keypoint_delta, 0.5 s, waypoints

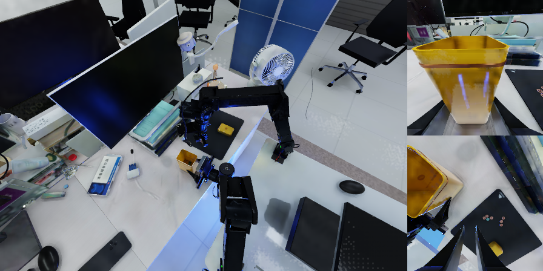R -31 611 358, -17 98 -7, -29 2 96, 19. L -59 696 255, -89 15 44, 44 0 90, 58. Camera 735, 0 85 52, 100 0 0

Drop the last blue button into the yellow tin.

R506546540541504511518504500 L500505499486502467520501540
